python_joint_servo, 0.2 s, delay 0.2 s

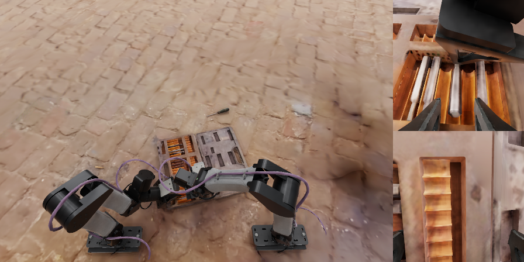R joints 65 108 61 -37 20 51, 193 -26 34, 35 -5 -94, 21 -97 13, 90. L joints -36 89 6 43 31 23, 169 82 39, 23 -80 -55, -96 -28 0, 29. Camera -121 0 933, 56 0 -83, -1 -100 0
right.servo_j([1.138, 1.880, 1.072, -0.654, 0.342, 0.888])
right.gripper.move(0.090)
left.servo_j([-0.627, 1.545, 0.098, 0.748, 0.545, 0.405])
left.gripper.move(0.029)

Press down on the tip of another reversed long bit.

right.servo_j([1.141, 1.914, 1.073, -0.649, 0.336, 0.882])
left.servo_j([-0.630, 1.546, 0.113, 0.734, 0.527, 0.396])
left.gripper.move(0.021)
